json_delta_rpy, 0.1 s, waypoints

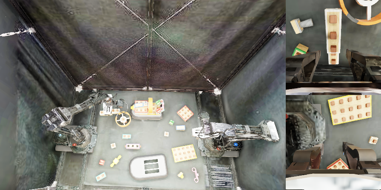R 2 -335 198, 0 0 -100, -1 100 0, 40. L 210 292 93, -1 8 -100, -100 -5 1, 52. Camera -219 19 1228, 44 2 -90, 3 -100 0

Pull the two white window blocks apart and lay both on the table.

{"right": {"position": {"x": -0.2, "y": 0.1, "z": 0.2}, "rotation": {"roll": -0.1, "pitch": 0.1, "yaw": -0.3}, "grip": 0.77}, "left": {"position": {"x": 0.0, "y": 0.0, "z": -12.0}, "rotation": {"roll": -0.8, "pitch": -0.6, "yaw": -0.2}, "grip": 1.00}}
